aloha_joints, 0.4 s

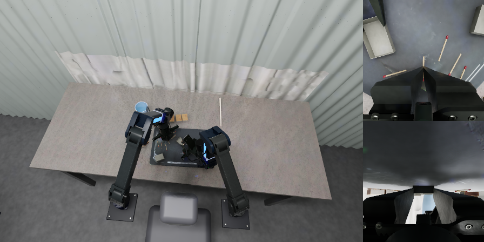R joints 27 148 46 69 -18 -14, 364 -3 16, 55 65 -53, -77 64 0, 31. L joints -18 145 96 -46 9 -53, 381 98 20, -16 -11 -98, -57 82 0, 1. Camera -100 -21 1161, 48 3 -88, 6 -100 0
[-0.311, 2.530, 1.680, -0.797, 0.150, -0.923, 0.01, 0.476, 2.585, 0.805, 1.197, -0.318, -0.243, 0.38]

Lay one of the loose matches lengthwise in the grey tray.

[-0.358, 2.542, 1.797, -0.923, 0.310, -1.115, 0.00, 0.476, 2.585, 0.805, 1.197, -0.319, -0.243, 0.25]
